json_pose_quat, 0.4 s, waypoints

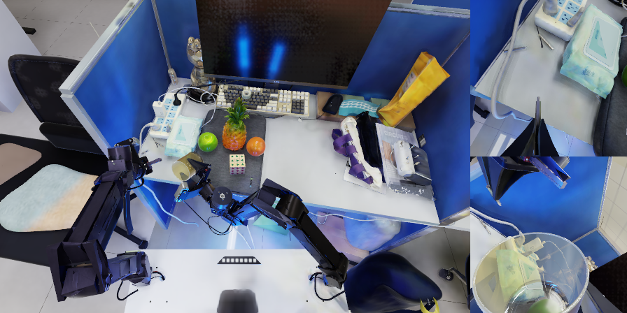R 334 181 125, 71 68 17, 23 -45 86, 76. L 350 330 120, 67 -3 -74, 25 -93 26, 5. Camera -116 19 902, 54 -1 -84, 0 -100 1
{"right": {"position": [0.334, 0.181, 0.125], "rotation": [0.116, 0.393, 0.512, 0.755], "gripper": 0.076}, "left": {"position": [0.350, 0.330, 0.120], "rotation": [0.078, 0.918, 0.167, 0.352], "gripper": 0.005}}

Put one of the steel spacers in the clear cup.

{"right": {"rotation": [0.116, 0.395, 0.513, 0.753], "gripper": 0.035}, "left": {"position": [0.290, 0.280, 0.150], "rotation": [0.277, 0.923, 0.131, 0.231], "gripper": 0.000}}
